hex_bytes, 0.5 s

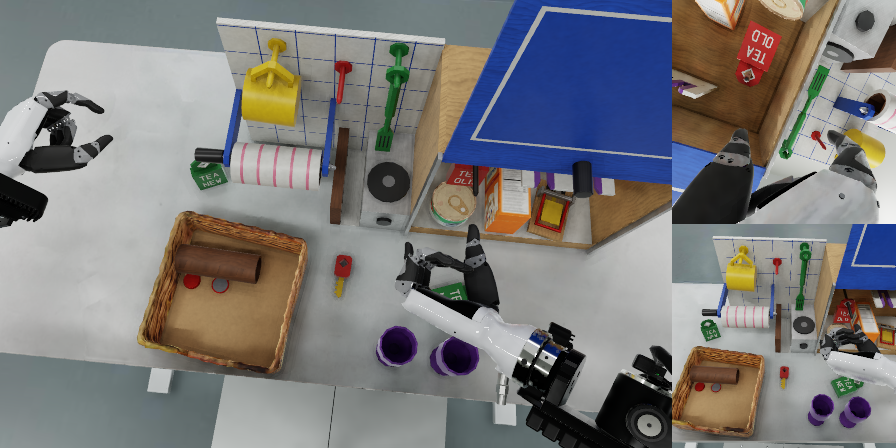R 130 564 176, 1 26 96, -91 40 -10, 65, tips -3 126 207, 1 193 207, -19 118 166, -41 124 160, -62 131 156. L -295 585 335, 81 41 42, -28 -38 88, 29, tips 13 119 201, 14 168 216, 27 115 170, 49 119 164, 70 124 158. Camera 757, 1 95 32, 100 -1 0

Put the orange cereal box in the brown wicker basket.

9E95F99159B29C6A454D58008008008008008008008008008008008008008008007EF80E7FB800800800A28800800800800800800800800800800800800800800800
